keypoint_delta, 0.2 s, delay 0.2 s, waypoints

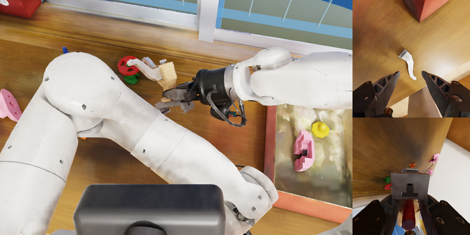R -17 654 443, -83 52 20, -50 -53 -69, 30. L 95 783 148, 0 100 2, 66 2 -75, 55. Camera 854, -1 87 49, 100 1 0

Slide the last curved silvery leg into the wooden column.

R500500500485484479515516521 L498525500489499513512500487
